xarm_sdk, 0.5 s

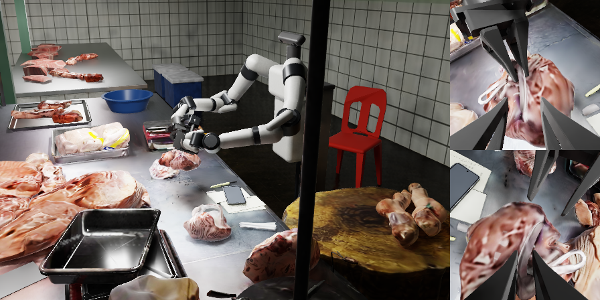R 486 -13 208, 7 73 -67, 91 23 34, 16. L 489 54 231, -12 -88 -47, -89 30 -35, 35. Camera 931 1690 831, -33 -88 -34, -94 35 0
right.set_servo_cartesian([485.6, -13.1, 207.9, 153.2, -40.9, 122.2])
right.set_gripper_position(147)
left.set_servo_cartesian([489.3, 53.6, 231.2, -143.6, -54.4, -139.9])
left.set_gripper_position(329)

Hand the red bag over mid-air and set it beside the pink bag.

right.set_servo_cartesian([486.1, -13.0, 208.1, 153.1, -40.9, 122.0])
right.set_gripper_position(0)
left.set_servo_cartesian([485.5, 22.0, 208.5, -143.3, -55.3, -140.5])
left.set_gripper_position(0)
